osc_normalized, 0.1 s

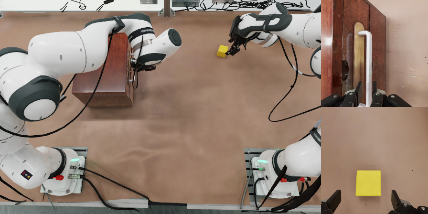R 659 -363 70, 12 36 -93, 95 -32 0, 88. L 458 157 175, 15 51 -85, 2 -86 -51, 23. Camera -48 17 1042, 33 2 -95, 1 -100 -2

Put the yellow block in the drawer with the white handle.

[0.003, 0.012, -0.031, 0.000, 0.000, 0.000, -1.00, 0.004, 0.013, -0.022, 0.000, 0.000, 0.000, 0.47]
